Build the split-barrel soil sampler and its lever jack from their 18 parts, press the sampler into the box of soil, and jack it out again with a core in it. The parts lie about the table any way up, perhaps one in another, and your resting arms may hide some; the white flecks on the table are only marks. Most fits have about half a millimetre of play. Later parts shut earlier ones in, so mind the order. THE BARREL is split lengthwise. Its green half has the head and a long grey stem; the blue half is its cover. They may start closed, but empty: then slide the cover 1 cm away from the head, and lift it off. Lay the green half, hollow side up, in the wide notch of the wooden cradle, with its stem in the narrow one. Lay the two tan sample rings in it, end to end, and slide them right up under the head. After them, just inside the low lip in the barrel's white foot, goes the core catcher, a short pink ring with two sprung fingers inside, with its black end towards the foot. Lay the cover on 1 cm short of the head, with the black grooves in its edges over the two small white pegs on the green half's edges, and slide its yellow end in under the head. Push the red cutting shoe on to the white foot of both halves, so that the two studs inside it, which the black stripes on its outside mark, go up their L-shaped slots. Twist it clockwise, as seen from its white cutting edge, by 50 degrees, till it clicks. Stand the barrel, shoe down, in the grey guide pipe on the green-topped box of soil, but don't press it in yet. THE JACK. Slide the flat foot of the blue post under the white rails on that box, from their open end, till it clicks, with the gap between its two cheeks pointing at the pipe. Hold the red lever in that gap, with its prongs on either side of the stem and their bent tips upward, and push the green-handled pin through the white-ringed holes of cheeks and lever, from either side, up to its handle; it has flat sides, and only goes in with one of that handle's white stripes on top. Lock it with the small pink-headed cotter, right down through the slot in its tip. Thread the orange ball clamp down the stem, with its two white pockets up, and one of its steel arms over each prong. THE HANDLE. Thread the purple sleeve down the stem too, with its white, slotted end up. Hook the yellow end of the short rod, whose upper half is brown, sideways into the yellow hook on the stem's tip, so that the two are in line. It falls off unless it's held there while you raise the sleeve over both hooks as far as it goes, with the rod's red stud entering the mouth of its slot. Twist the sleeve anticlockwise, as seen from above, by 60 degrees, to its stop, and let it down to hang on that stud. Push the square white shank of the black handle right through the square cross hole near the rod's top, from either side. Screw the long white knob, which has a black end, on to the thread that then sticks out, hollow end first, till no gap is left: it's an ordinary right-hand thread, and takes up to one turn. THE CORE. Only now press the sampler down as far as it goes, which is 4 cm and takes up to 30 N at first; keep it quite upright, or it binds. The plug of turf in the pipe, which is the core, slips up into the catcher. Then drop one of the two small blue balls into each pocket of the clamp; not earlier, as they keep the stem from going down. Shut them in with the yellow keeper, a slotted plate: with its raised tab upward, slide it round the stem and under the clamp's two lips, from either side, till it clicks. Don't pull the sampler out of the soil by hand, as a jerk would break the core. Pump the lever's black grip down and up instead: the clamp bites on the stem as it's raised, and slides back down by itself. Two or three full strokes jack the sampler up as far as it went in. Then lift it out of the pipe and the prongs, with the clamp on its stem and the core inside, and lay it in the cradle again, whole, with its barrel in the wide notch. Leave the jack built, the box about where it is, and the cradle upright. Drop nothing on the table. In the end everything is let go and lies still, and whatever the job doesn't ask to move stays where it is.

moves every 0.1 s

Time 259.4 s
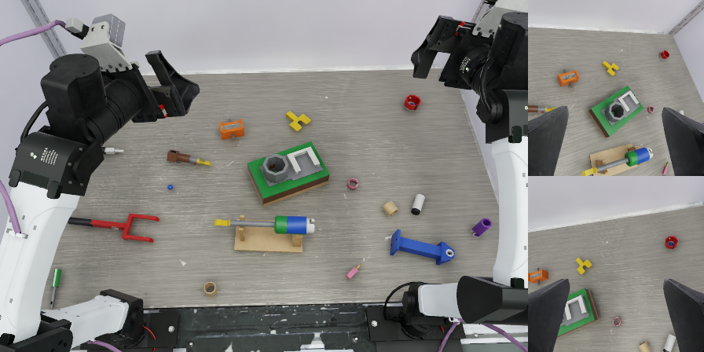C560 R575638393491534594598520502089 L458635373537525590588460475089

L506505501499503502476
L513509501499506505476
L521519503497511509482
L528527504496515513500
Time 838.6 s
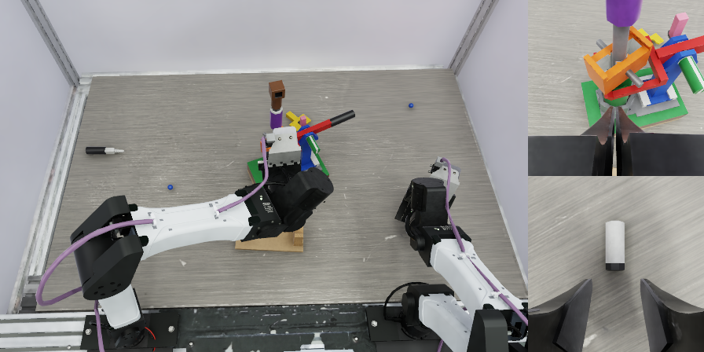C560 R590731362533563570591499458046 L503693373488526596599498513000

L495505504
L497504503
L499502501
hold
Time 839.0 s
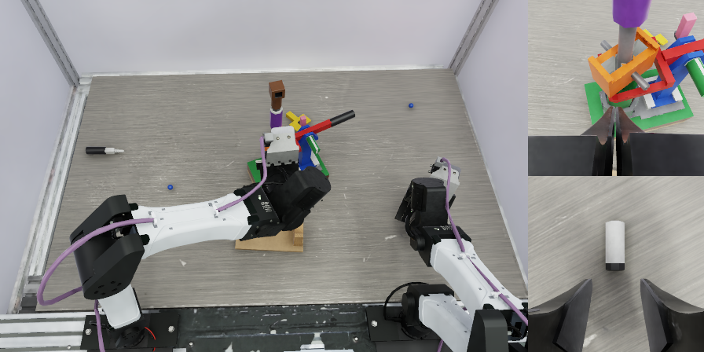C560 R590731362533563570591499458046 L502694374487525596599499514000

hold
hold
L501502502
L501502505
L501502508
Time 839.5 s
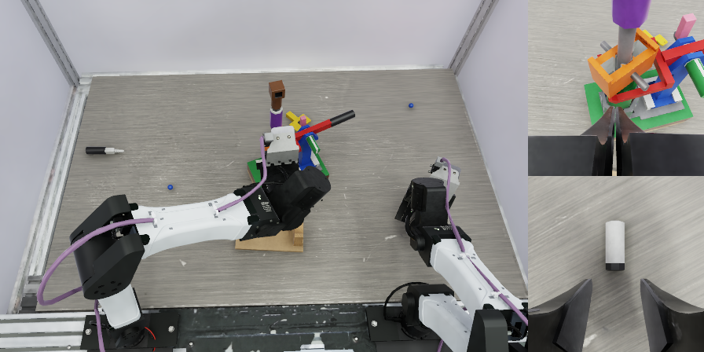C560 R590731362533563570591499458046 L502693374487525596599499514000

L500503510
L500504510
L501505510
L501506508
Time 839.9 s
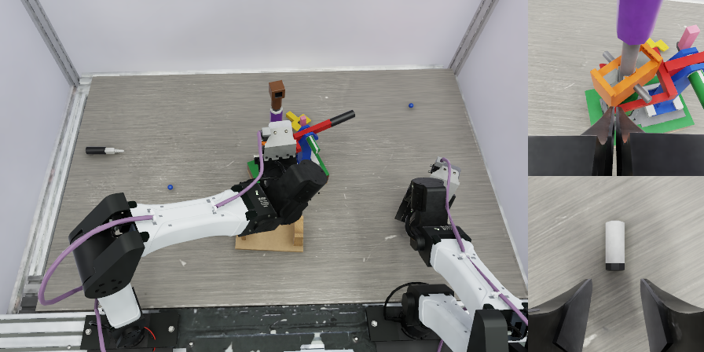C560 R590731362533563570591499458046 L501693377487525596599498514000

L501507507
L501507506
L500508506
L499507506
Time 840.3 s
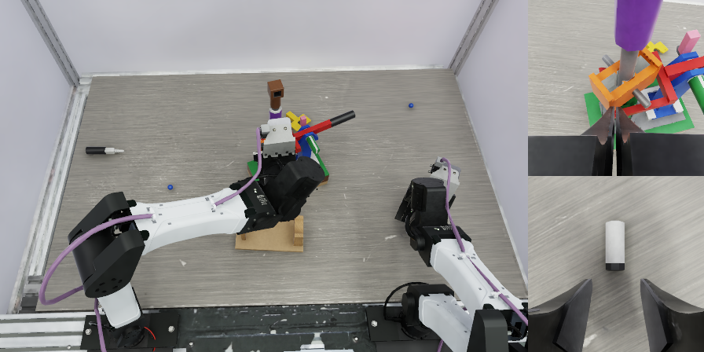C560 R590731362533563570591499458046 L501693378487525596599498514000

L499508506
L499507506
L499506505
L499507504
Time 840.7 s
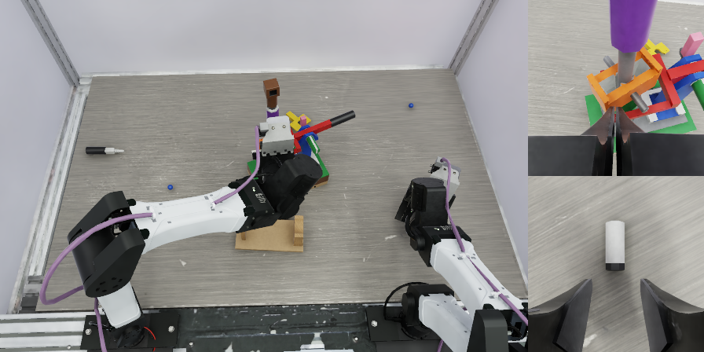C560 R590731362533563570591499458046 L500693379487525596599498513000

L500506503
L500506503
L500506502
L500505502
L500505502
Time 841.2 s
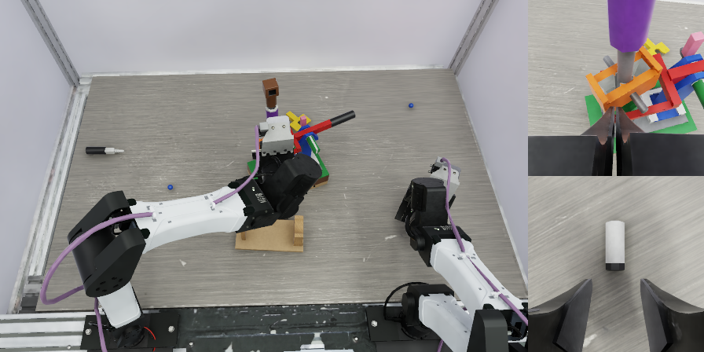C560 R590731362533563570591499458046 L500693379488525596599498513000

L500505502
L500504502
L499502501
hold
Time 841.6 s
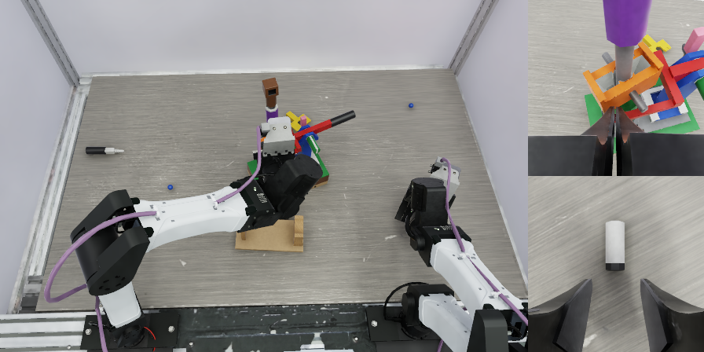C560 R590731362533563570591499458046 L500695380488526596599500513000

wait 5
L498499500
L497498501
L496498501
L495498501
L494498502
L494497503
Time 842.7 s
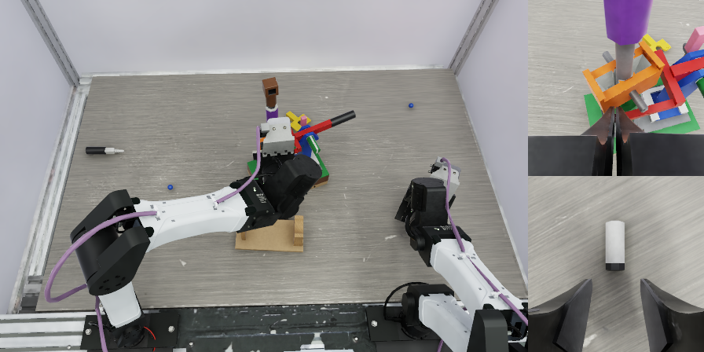C560 R590731362533563570591499458046 L500695380488526596599499513000

L493496503
L492496503
L491495504
L490494504
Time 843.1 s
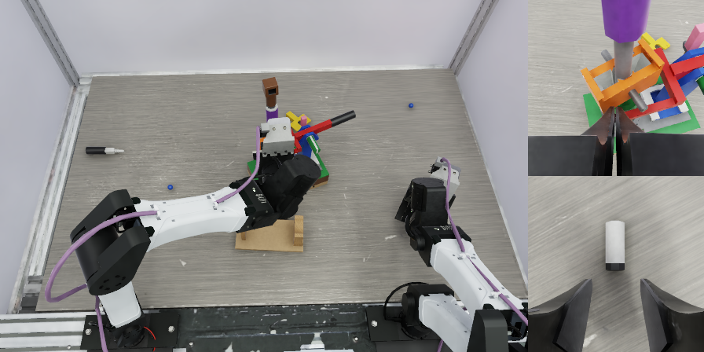C560 R590731362533563570591499458046 L500696380489526596599499511000

L490494504
L490493503
L490492503502497501500
L490492503502497501500
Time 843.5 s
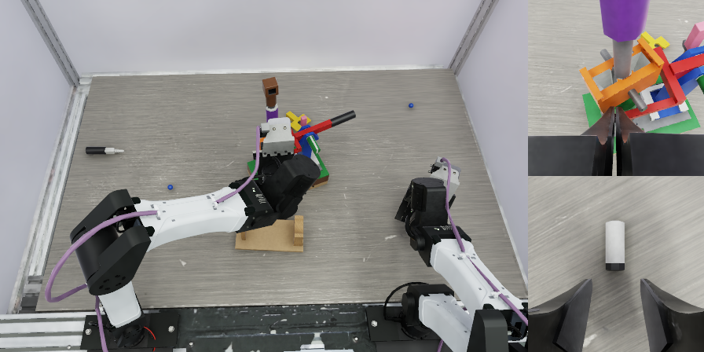C560 R590731362533563570591499458046 L500696380490527596599500511000

L490492503502497501500
L490492503501497500500
L491493503501497500500
L493493502
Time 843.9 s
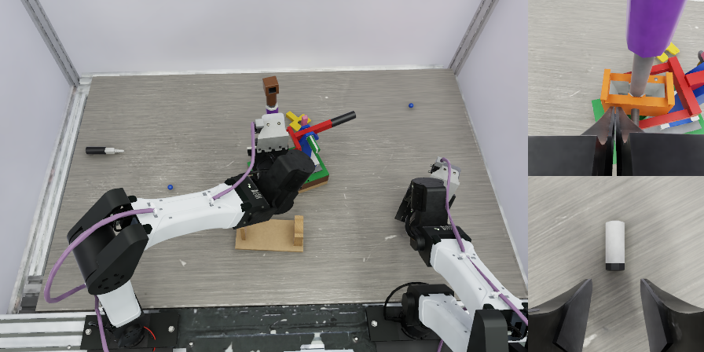C560 R590731362533563570591499458046 L497696382486526596599501514000

L503495495
L506497494
L507498495
L508500495
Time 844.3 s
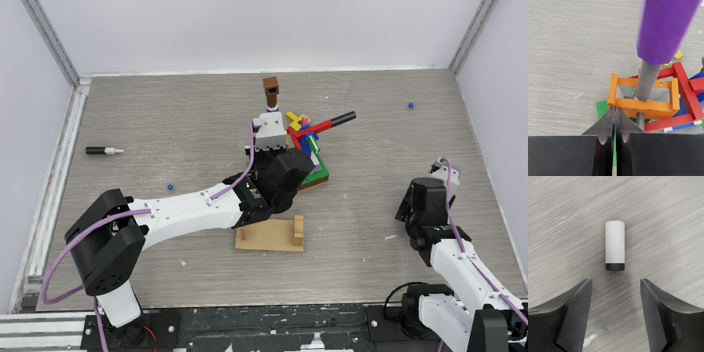C560 R590731362533563570591499458046 L495694382484525596599501516000

L508501496
L506501497
L506501497
L505500498
L504500499
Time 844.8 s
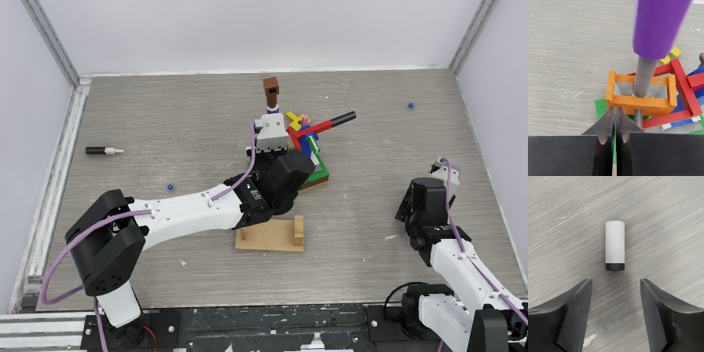C560 R590731362533563570591499458046 L496694382485525596599501515000

L503500500
L503500501
L503500501
L503500501
L502500501
L502499501
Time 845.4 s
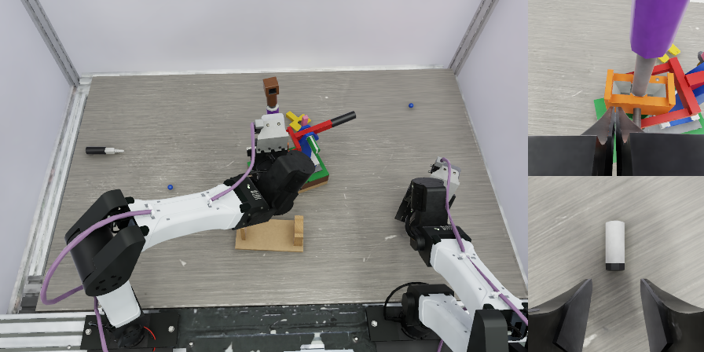C560 R590731362533563570591499458046 L496695381486525596599501515000

hold
hold
hold
hold
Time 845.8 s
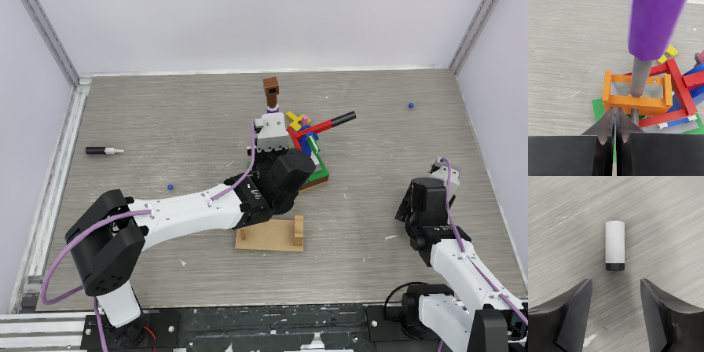C560 R590731362533563570591499458046 L497694382486525596599500514000

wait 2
R501504503 L502494496501500499500
R501509506500499500500 L504487492502499499500
R503513510 L502484485501499499500
R504514512 L498482479500498499500
R505514510 L477490486496494499540
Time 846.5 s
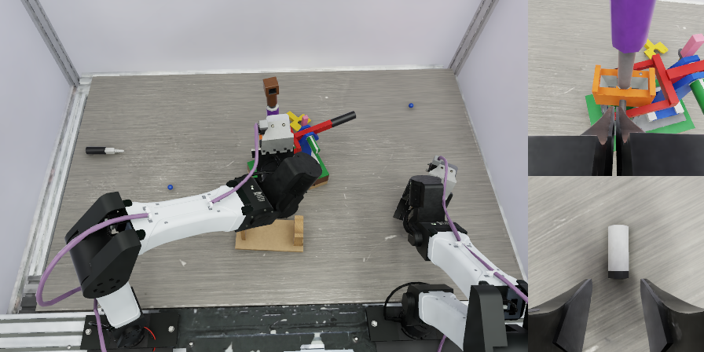C560 R590735365533565569591499458046 L500691378488526596599498512003

R506511509 L459496496494490498540
R505508508 L452501503493488498537
R505507506 L449507512492487498506
R504506504 L450514516490486498500
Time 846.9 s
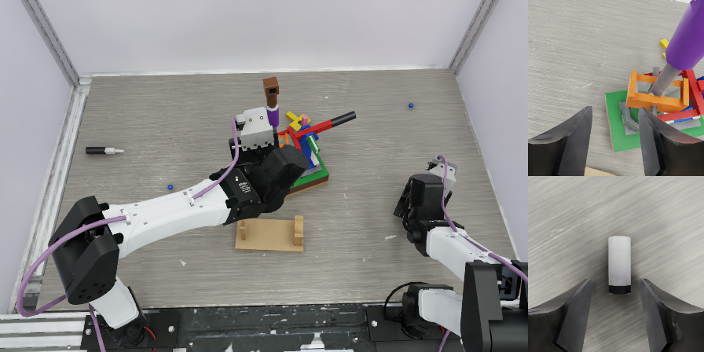C560 R591737367533564570591500458046 L489690378480532593597495523043

R503506502 L455517517489487498500
R503506499 L457516520489487498500
R502505498 L460514523489486497500
R502505497 L463515523489487497500
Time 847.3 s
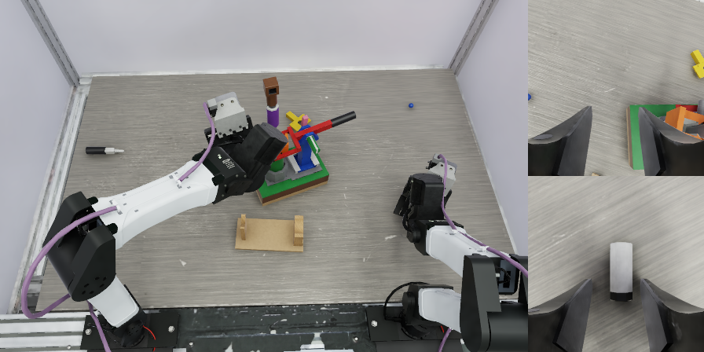C560 R591737369532563571591500458046 L478691384471539587594493535043

R502505496 L464520525489486497500
R502505495 L464526525487486498500
R502505496 L465526524487487498500
R501503497 L463525525488487498500
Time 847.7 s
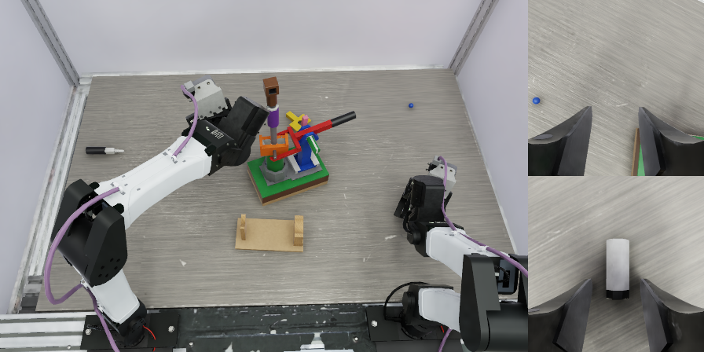C560 R592738368532564570591499458046 L466694393460549577586491550043

L462524523488486497500
L463523522489487497500
L461523522489486496500
L459525520488486496500
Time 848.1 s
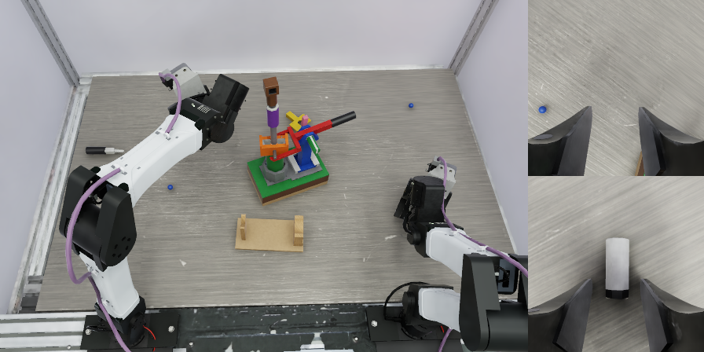C560 R592738367532564570591499459046 L454697401453556568577489563043

L459524518488486496500
L458525516489486495500
L457526513489486495500
L458526510489486495500
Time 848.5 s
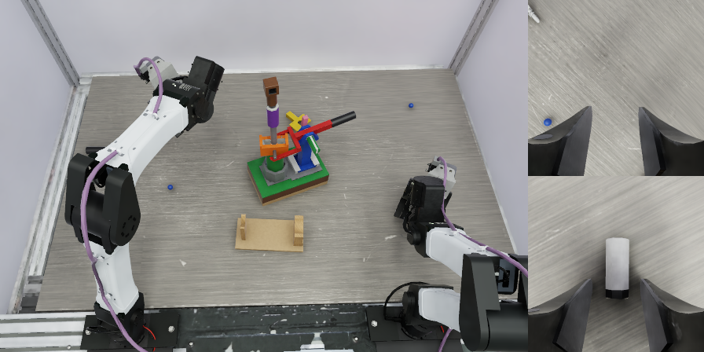C560 R592739367532564570591499459046 L442701408448564556566489574043

L456525510489486494500
L455525508489485494500
L456525506489486494500
L455526503490485494500
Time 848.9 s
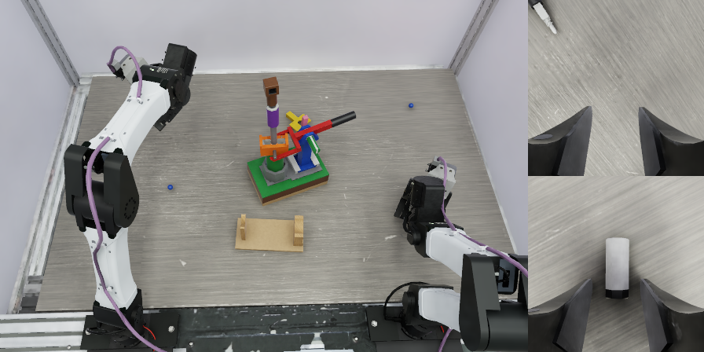C560 R592739367532564570591499459046 L430704411445570546555488583043

L455527501490485493500
L456527499490486493500
L455526498490486493500
L454526496490485492500
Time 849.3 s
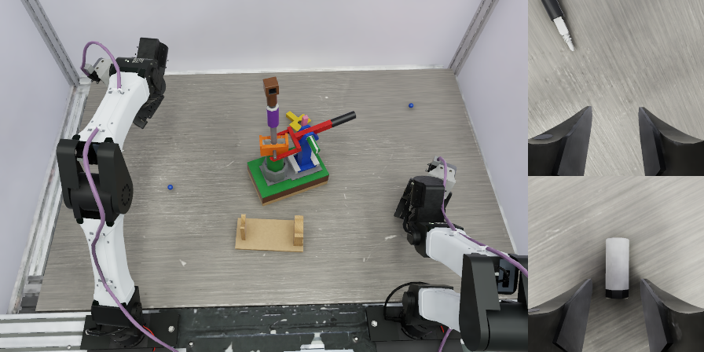C560 R592739367532564570591499459046 L416708413445576534540488591043

L457526495490486492500
L456527493491485492500
L456529490491485492500
L458529488491486492500
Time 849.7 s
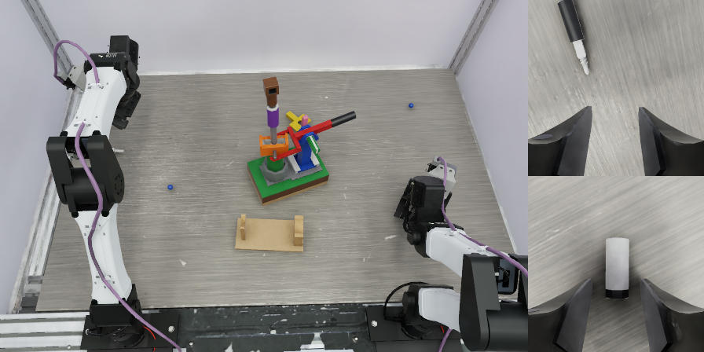C560 R592738367532564570591499459046 L402712413447582523525489596043

L457529487491486492500
L458529487492486493500
L462528486492487494500
L470526486492489495500
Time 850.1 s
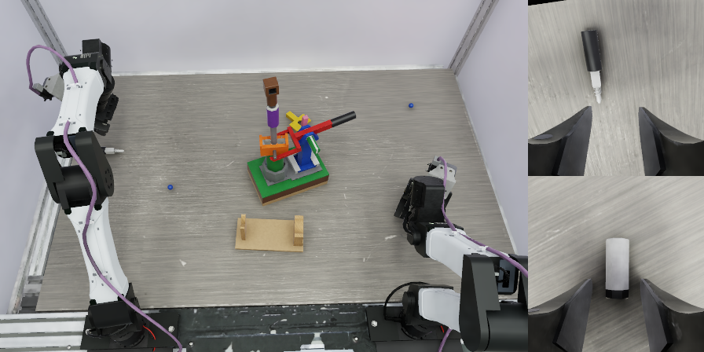C560 R592738368532563570591499459046 L390717411450585514510490599043

L478527487492492496500
L485527487493495497500
L488527487493496497500
L489527487493497498500
